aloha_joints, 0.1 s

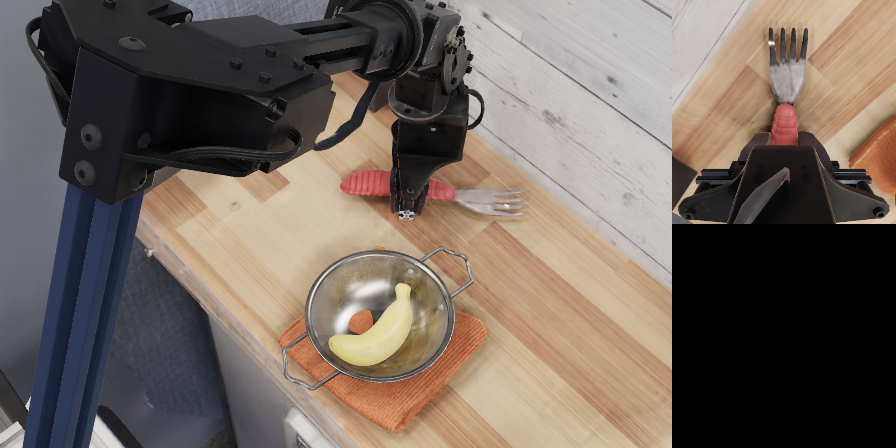R joints 18 32 5 0 52 64, 352 111 14, -1 -1 -100, -72 -69 1, 22. Camera 36 -176 605, 36 42 -84, 76 -65 0
[0.306, 0.556, 0.091, 0.003, 0.911, 1.125, 0.42]

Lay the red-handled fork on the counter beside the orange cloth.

[0.288, 0.426, 0.080, 0.007, 1.037, 1.020, 0.01]
